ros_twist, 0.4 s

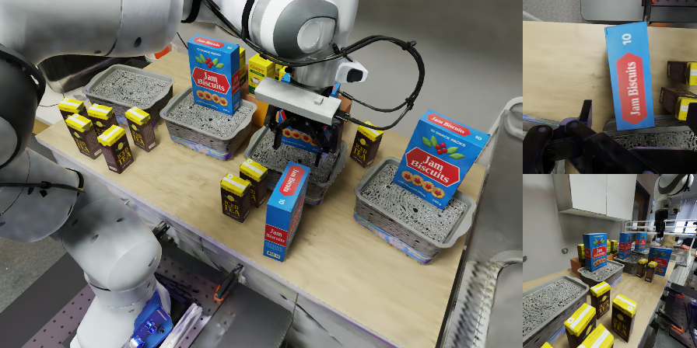R 335 -193 270, -17 -1 -98, -1 100 0, 88. Camera -161 -398 790, 59 34 -73, 52 -85 2

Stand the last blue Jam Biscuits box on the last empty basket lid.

twist: {linear: {x: -0.013, y: -0.004, z: -0.035}, angular: {x: -0.01, y: 0.00, z: 0.08}}
gripper: {position: 0.088}
